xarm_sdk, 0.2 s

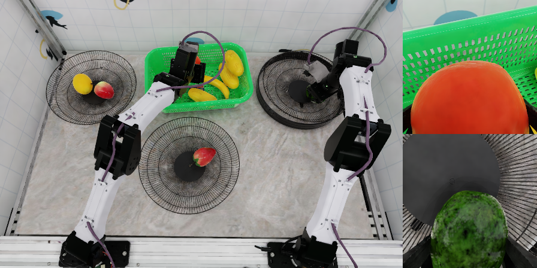R 536 -422 56, 28 -2 -96, 54 -82 17, 54. L 629 36 86, 80 -15 -59, -18 -98 0, 74. Camera -1 -5 857, 42 0 -91, 1 -100 0
right.set_servo_cartesian([536.4, -422.1, 55.8, 169.8, -12.6, 35.5])
right.set_gripper_position(495)
left.set_servo_cartesian([629.4, 36.4, 85.8, 179.6, -54.2, -9.9])
left.set_gripper_position(683)

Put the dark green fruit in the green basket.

right.set_servo_cartesian([527.8, -419.4, 76.9, 169.9, -12.2, 36.0])
right.set_gripper_position(121)
left.set_servo_cartesian([638.0, 32.8, 78.3, 180.4, -56.6, -11.1])
left.set_gripper_position(359)
